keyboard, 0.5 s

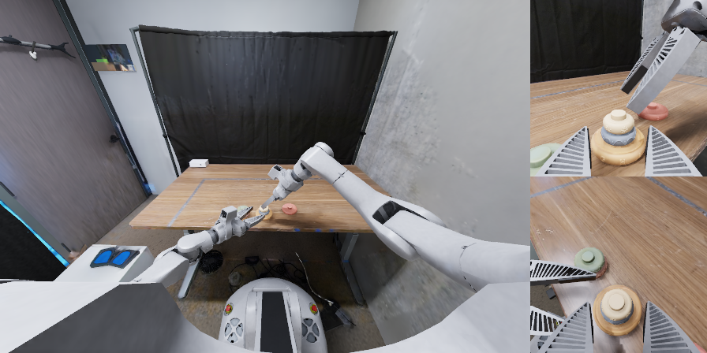R 10 493 607, -47 82 33, 58 0 81, 70. L -45 533 576, 64 20 74, 76 -1 -65, 74. Base. Camera 588, 0 49 87, 100 1 0

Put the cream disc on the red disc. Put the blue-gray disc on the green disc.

R> a2 r1 s1 L> d3 f7 w5
